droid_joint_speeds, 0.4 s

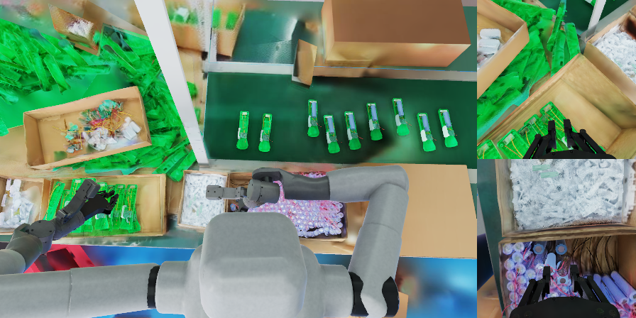R joints 68 26 -97 -116 80 68 -15, 233 40 113, 0 27 -96, 100 -4 -2, 27. L joints -8 123 76 -110 -77 -33 -27, 246 447 176, 59 -41 -70, -58 -82 0, 12. Camera 62 32 1210, 29 1 -96, 3 -100 0

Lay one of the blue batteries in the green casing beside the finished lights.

[0.29, -0.49, -0.25, 0.35, 0.74, 0.00, -0.45, 0.65, 0.00, 0.00, 0.00, 0.00, 0.00, 0.00, 0.00, 0.84]
